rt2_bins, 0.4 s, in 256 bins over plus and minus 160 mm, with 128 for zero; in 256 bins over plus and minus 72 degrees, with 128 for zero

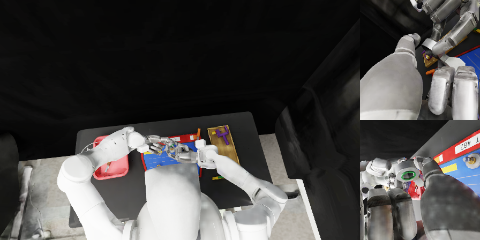R 424 14 239, 83 54 -15, 44 -79 -44, 38, tips -52 -71 198, -49 -119 198, -26 -77 96, -8 -80 90, 10 -87 79. L 424 20 238, -31 -95 4, -7 -2 -100, 54, tips -53 64 196, -51 127 197, -25 79 99, -6 81 93, 14 87 83. Camera 62 -8 1295, 43 -3 -90, -9 -100 -1

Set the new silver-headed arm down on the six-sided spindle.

0 129 128 122 115 111 129 255 128 128 128 128 128 128 128 128 128 128 128 128 128 128 128 132 153 123 129 120 122 107 128 128 128 128 128 128 128 128 128 128 128 128 128 128 128
